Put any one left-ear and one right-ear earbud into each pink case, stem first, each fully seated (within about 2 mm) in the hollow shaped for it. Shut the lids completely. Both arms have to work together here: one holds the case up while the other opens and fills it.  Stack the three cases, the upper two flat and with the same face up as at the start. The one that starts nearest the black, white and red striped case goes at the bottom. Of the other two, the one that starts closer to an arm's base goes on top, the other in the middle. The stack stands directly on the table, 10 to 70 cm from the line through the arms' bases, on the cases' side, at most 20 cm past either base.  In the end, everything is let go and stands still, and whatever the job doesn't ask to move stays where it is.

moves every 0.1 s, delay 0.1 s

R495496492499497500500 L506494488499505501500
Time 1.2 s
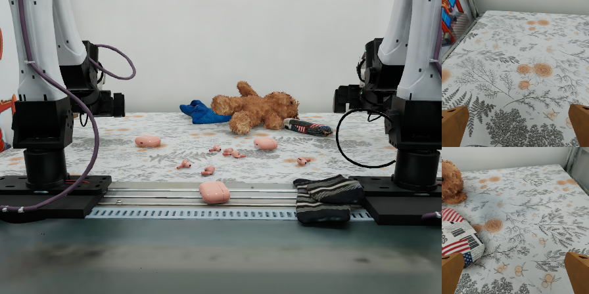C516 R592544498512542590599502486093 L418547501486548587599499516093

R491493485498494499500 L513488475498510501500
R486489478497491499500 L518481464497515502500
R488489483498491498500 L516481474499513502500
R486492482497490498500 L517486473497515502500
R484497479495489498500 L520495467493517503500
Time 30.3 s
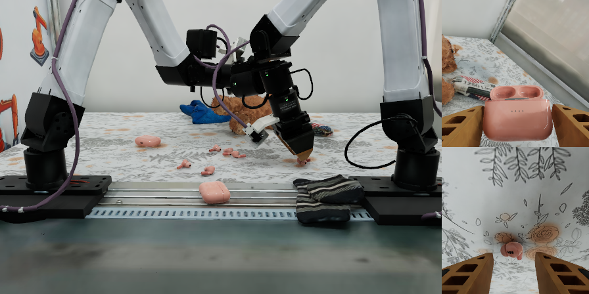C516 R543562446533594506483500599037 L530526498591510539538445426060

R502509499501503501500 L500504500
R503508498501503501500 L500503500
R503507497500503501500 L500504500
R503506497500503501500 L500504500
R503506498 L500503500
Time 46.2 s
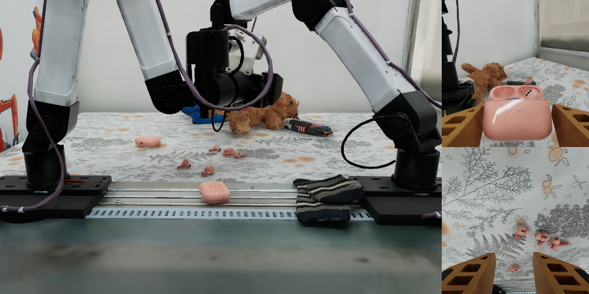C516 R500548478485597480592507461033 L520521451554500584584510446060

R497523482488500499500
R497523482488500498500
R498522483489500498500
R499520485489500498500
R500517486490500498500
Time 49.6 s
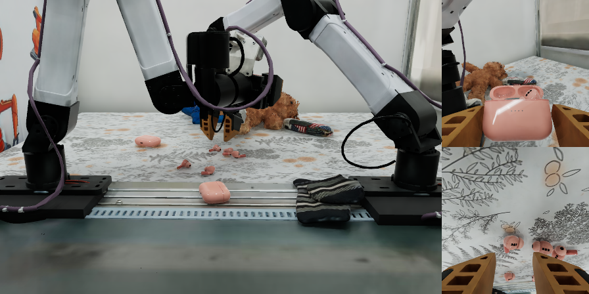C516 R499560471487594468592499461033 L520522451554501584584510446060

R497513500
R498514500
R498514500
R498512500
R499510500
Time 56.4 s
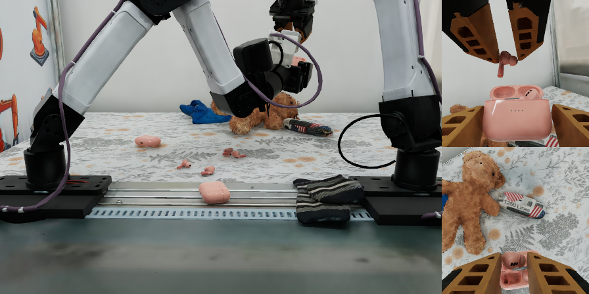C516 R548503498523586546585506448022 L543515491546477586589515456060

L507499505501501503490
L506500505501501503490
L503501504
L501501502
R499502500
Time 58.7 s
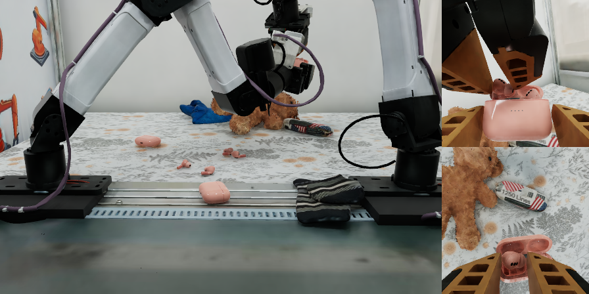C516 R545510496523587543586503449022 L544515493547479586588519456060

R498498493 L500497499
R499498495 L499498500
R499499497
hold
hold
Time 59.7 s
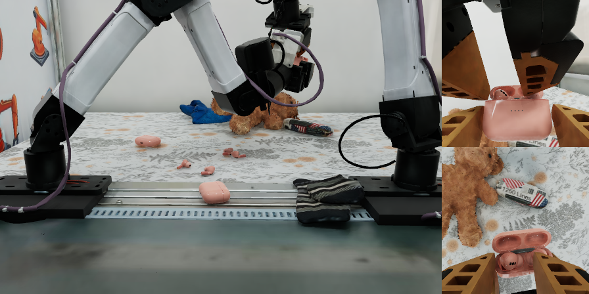C516 R545510494521588543585505448033 L544514492547477585588518456060

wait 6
R503495502
R505491503
R508479504
R510467505
R510471506500495504500 L488505504495506499490
R508486504497489507500 L476509508491512497490
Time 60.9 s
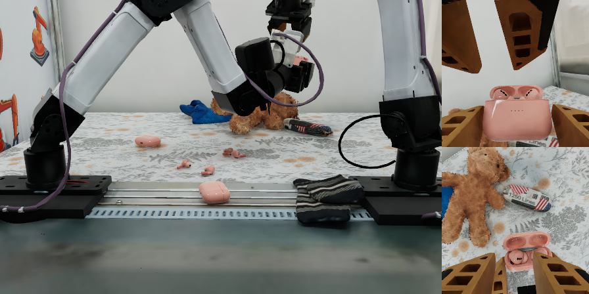C516 R545500497516585549585513449033 L544515492548478585588517455060

R501507502495484510500 L464512510487518496490
R493511503497480514500 L457500512486520491490
R485513505500478518520 L461486507486522487490
R480512510502478520520 L468483501487524486490
R477511514504477521511 L475487496486526487490
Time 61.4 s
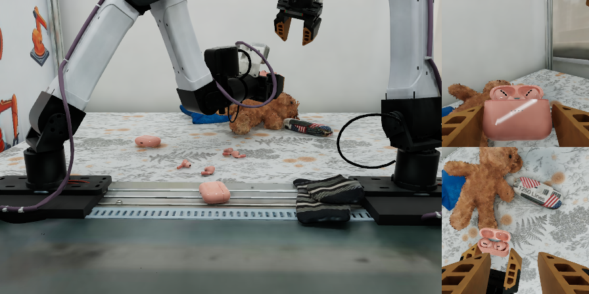C516 R546504496494589545589525463052 L526524501561492579579505439060

R475510517505477522500 L478493494486527488490
R471509518506477522500 L482494492485527489490
R469508518507477523500 L484492491485526490490
R465508518507478523500 L491488488486526490490
R464510517507479522500 L496485485487524491490
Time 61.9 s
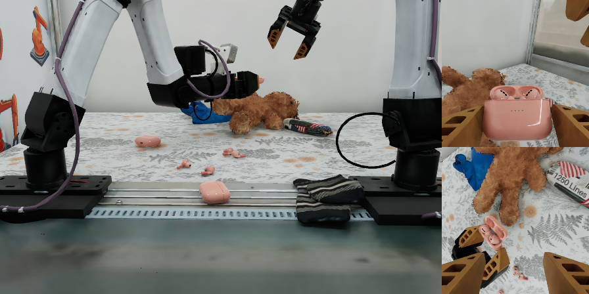C516 R537510500460581542585550485053 L517528504580499560558482421060

R469508515506483518500 L500485484490520492490
R473512511504486514500 L502483486492516493490
R477515509503488511500 L502480489495513494490
R481518507502490509500 L500479492497510494490
R483518507501491508500 L499477496498508494490
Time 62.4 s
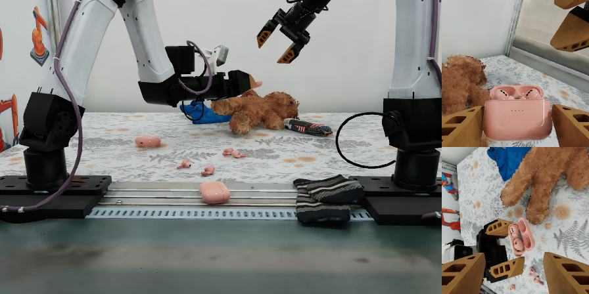C516 R530511501444573540578562497053 L517530501589502546545470416060

R484517506501492507500 L499476497499507494490
R485516506501492506500 L500477498500506495490
R486517505501492505500 L500478498500505495490
R486517505500493505500 L499479499500505496490
R487517504500493505500 L499480500500504496490
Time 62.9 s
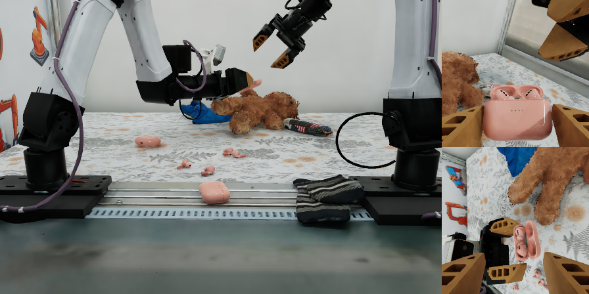C516 R527513502438568538574567501053 L517529500591501540538465414060

R490516505500494504500 L499481500501503496490
R492514504500495503500 L500481500501502497490
R493513505500496502500 L500482499502501497490
R494513504499496501500 L500482500502501497490
R494513504499496501500 L499482500502500497490
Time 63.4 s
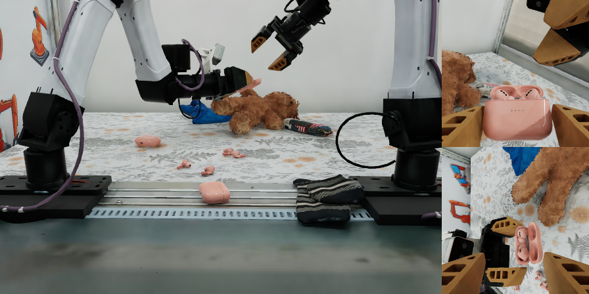C516 R526514502435566537572569503053 L517529500592501538536463414060

R496512503499497501500 L499483501503500497490
R497506502 L499486501503500498490
L499492501
hold
hold
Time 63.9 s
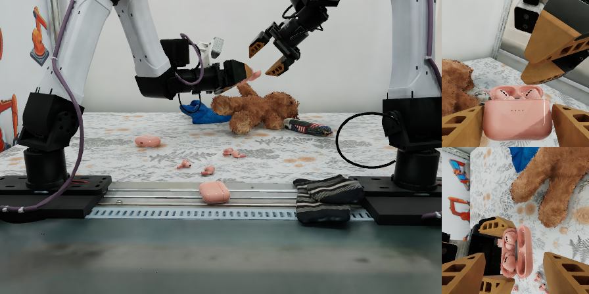C516 R524517503433566535572570505053 L517524501592498538535465413060

hold
hold
R493510498498503502500
R486519496496505505500
R478523495495505505500
R472518496497505504500
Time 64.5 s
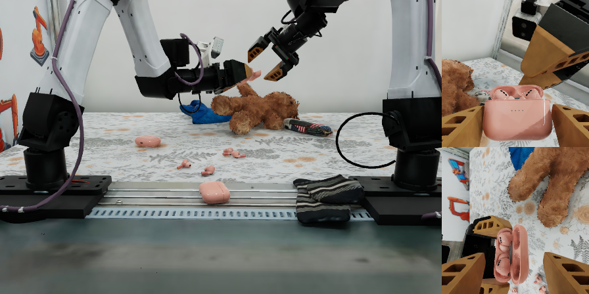C516 R522523500433566533570571501053 L517524501592498538535465413060

R474502502500504503500
R480492505500505502500
R489486507500505501500
R494480509500505500500
R500475510501505500500
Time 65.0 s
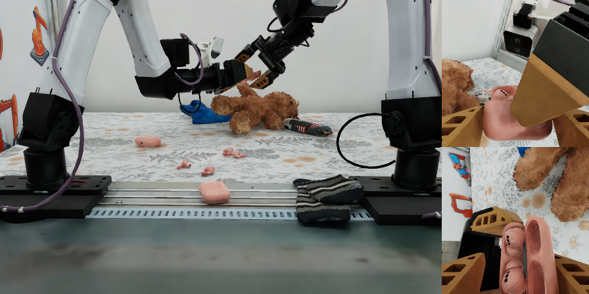C516 R514524500431564532568573501053 L516524501592497538535465413060

R504473509501505500500 L501502499
R506473507500504500500 L501502499
R508471506500504500500 L501503499
R508470505501503500500 L500504499
R510470506501503501500 L501506500
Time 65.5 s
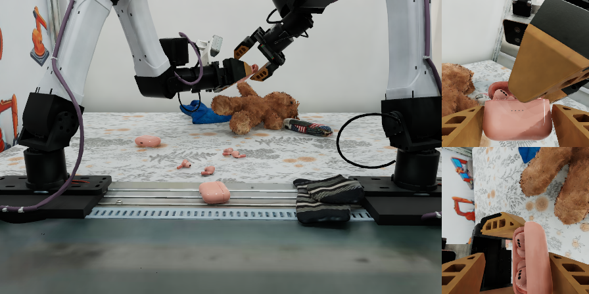C516 R515518501432565533569573499053 L516522501592496538535466413060

R509474505 L500506500
R507479503 L500506500
R504483500 L500506500
R503484499 L500504500
R503484499 L500504500
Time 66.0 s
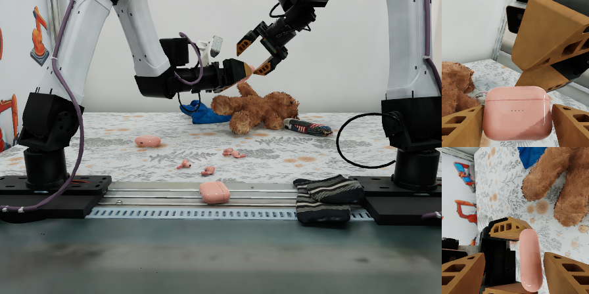C516 R517516502432565534569573498053 L516523501592497538535465413060

R502485500 L500503500
R501486500 L500503500
R501489499 L500503500
R501493498
R502496498
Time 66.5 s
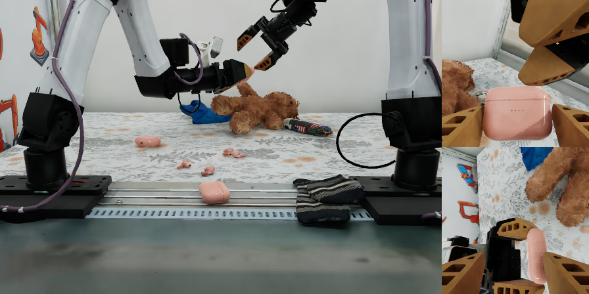C516 R517512502432564535568573499053 L516524501592498538535465413060

R501500499
R501502500
R501503500
R501503500
R501502501
R501502501
R500502500
R500502500
R500502500
R500502500
R499502500 L486506498498495505490
R499502499 L472512496497491511490
R499502499 L471509497497491511490
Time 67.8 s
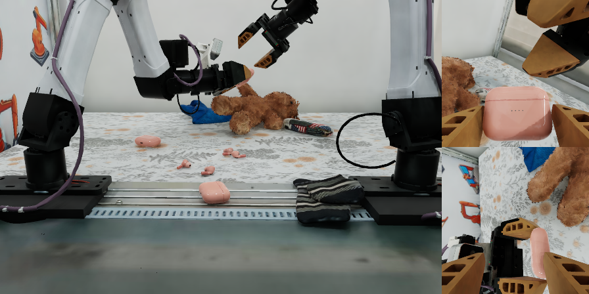C516 R517512502432564536568573499053 L514529498592504539538463415060

R498502499 L466499501499489512490
R498502499 L462497503500487514490
R498502499 L468501500499489513490
R498502499500499499486 L466508501497489515490
R499502500500500499486 L463514502496488516490
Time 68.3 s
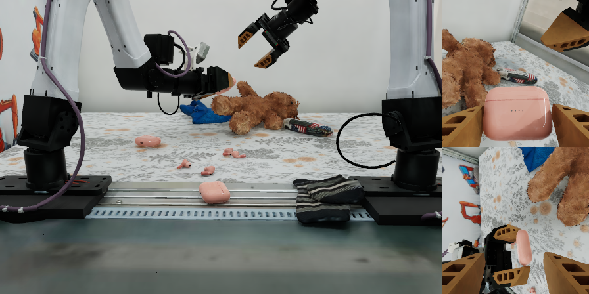C516 R517512502432564536568573498043 L500531497584519551554467423060

R500502500500500499492 L464515501496489515490
R500502500 L462515502496489516490
R500502500 L461516504496489517490
R500502500 L464514503496491515490
R500502501 L461517504496491516490
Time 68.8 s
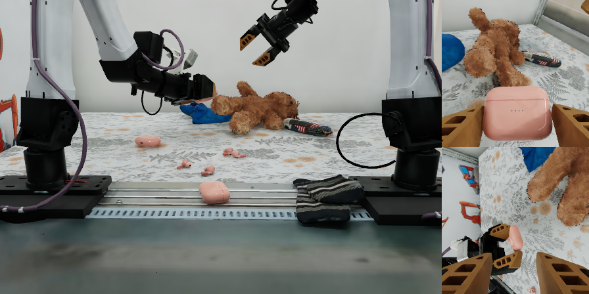C516 R517512502432564536568573498039 L486538499571536560570474433060

R500502501 L460519505495491516490
L461520505495491516490
R500501500 L460521507495491516490
R501501500 L462520508496492516490
R501501501 L464518509496493515490
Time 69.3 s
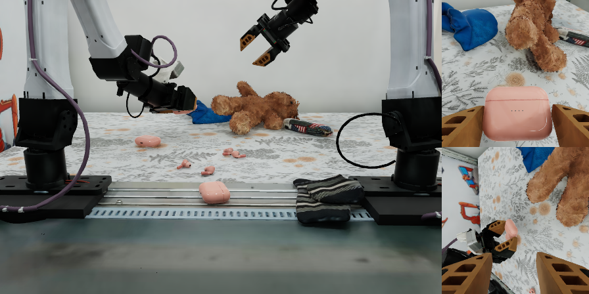C516 R518512502432564536568573498039 L472547501556552564581484443060

L473514508497495512490
L480513511497496511490
L486512513497497510490
L488512516497497509490
L489509516498496508490
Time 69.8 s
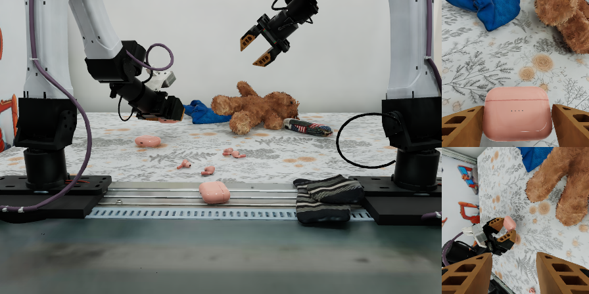C516 R518512502432564536568573498039 L465553504547560565585491448060

L490506514499497507490
L491504513499497506490
L492503513499497505490
L492503513499497505490
L492504513498497505490
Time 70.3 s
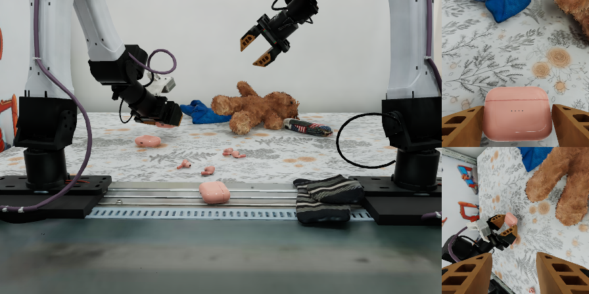C516 R518512502432564536568573498039 L463556506542563565586494450060

L493503511498498504490
L494500509499499503490
L495499507
L497498507
L497498506
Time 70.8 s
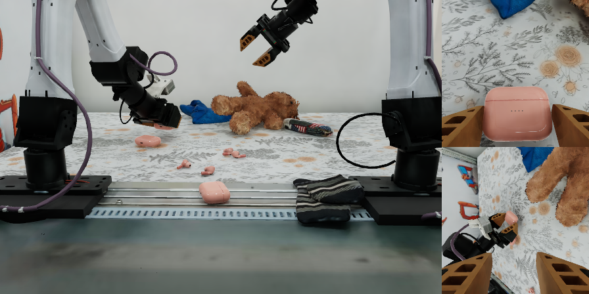C516 R518512503432564536569573498039 L462557507540564565587496451060

L498498506
L498498505
L498499503
hold
hold
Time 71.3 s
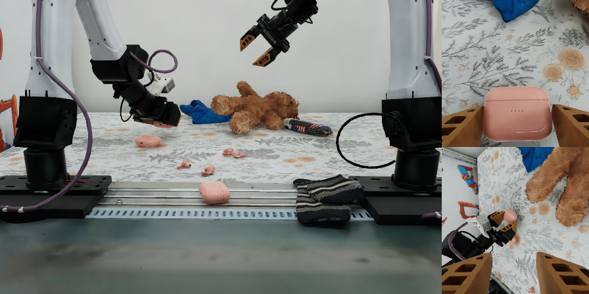C516 R517512503432564536569573498039 L462556509539565565587497451060

hold
hold
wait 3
L508500512
L514500520
L514500521
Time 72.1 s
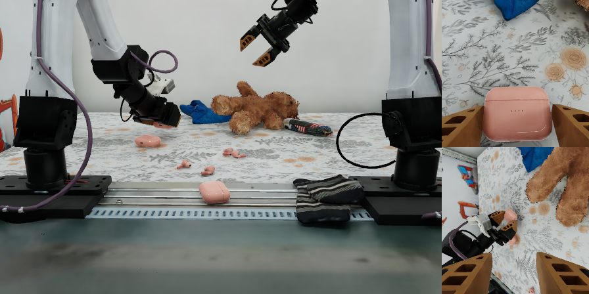C516 R517512503432564536569573498039 L462557512538565566588498452060

L514503516
L514506511
L514508510
L511507505
L508508500
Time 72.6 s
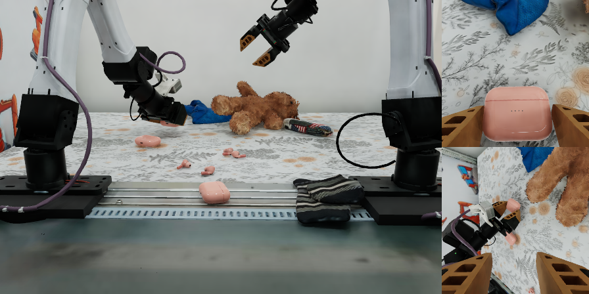C516 R517512503432564536569573498039 L465558519538565566587499451060

L506508498
L506508497
L507508498
L507507499
L507505499
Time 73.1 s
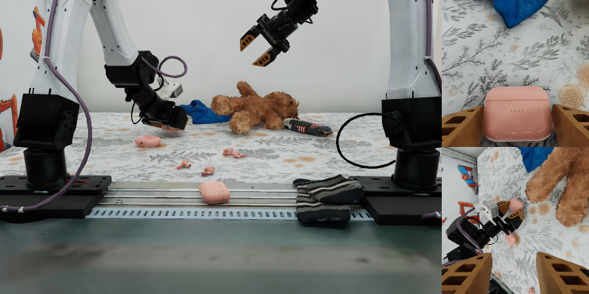C516 R517512503432564536569573498039 L465561519537567564587498451060

L507504500501499497490
L507503500502499497490
L507502500502499497516
L507502499501499497516
L506502497500499498512
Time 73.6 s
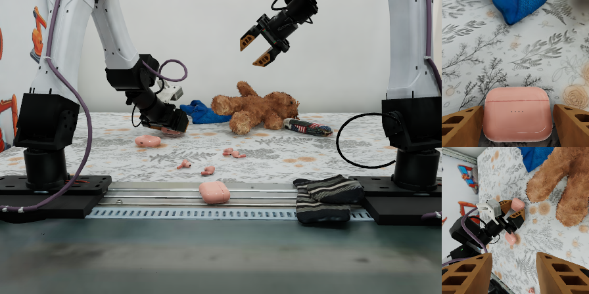C516 R517512503432564536568573499039 L465562520537566565587499452075

L506502496
L506503496
L506503496
L505503496
L502504496
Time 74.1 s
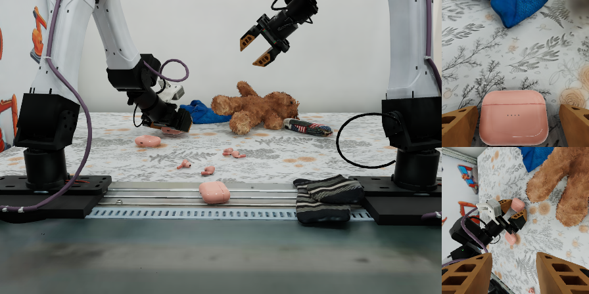C516 R517512503432564536568573499039 L467562520538565566588498452075

L500504496
L499505496
L499505496
L499503497
L500502498
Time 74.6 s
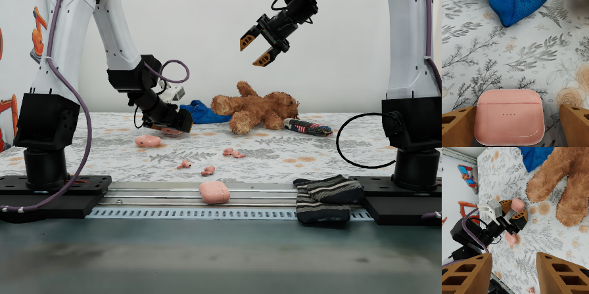C516 R517512503432564536568573499039 L467563519538566565588497452075

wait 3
L498494499
L495489497
L492472490
L488454483
L483456472
L481464466503501499500
